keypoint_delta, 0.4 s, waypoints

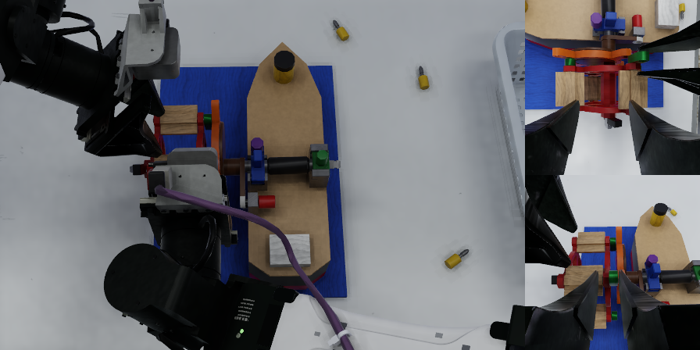R -65 670 273, -3 13 99, 100 -1 3, 21. L -111 665 321, 78 63 -5, 2 -10 -99, 49. Camera 860, 1 93 37, 100 -1 0

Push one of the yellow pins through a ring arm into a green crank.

R534475489456516486472512502 L501499502498499493499501502
